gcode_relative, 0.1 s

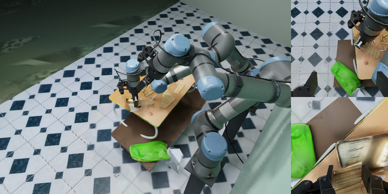R 546 241 63, -1 -1 -100, 75 -66 0, 45. L 371 357 416, 48 -1 -88, 0 -100 1, 88. Camera -68 903 1073, 43 -54 -73, -78 -63 0

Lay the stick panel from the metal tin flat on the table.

T1 G91 G1 X-25.9 Y1.1 Z-1.3 A0.0 B0.0 C6.5 S5.2
